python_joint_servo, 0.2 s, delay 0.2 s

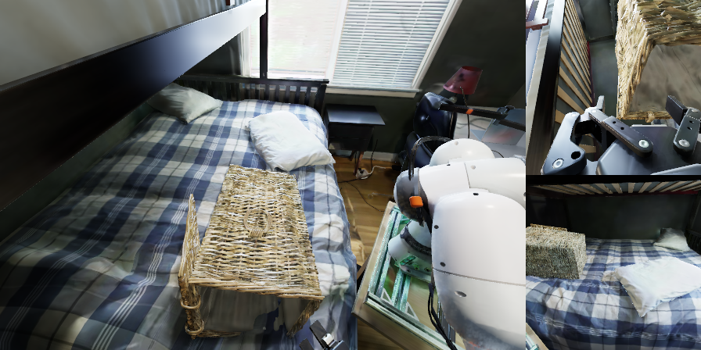R joints 58 43 47 -98 -89 50 59, 217 535 389, 92 -38 -6, 1 18 -98, 84. Camera 236 659 906, 42 -60 -68, -82 -58 0
arm.servo_j([1.017, 0.748, 0.829, -1.713, -1.557, 0.872, 1.027])
arm.gripper.move(0.084)

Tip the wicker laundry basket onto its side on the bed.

finish()
